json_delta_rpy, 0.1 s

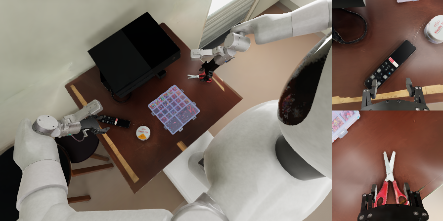R 366 -253 29, 21 27 -94, 80 -61 1, 56. L 458 305 64, -4 -50 -87, -100 6 0, 59. Camera 142 185 800, 23 -19 -95, -63 -78 0

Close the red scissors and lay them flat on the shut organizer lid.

{"right": {"position": {"x": -0.5, "y": 0.5, "z": -1.7}, "rotation": {"roll": 0.2, "pitch": 0.0, "yaw": -0.2}, "grip": 0.79}, "left": {"grip": 0.85}}
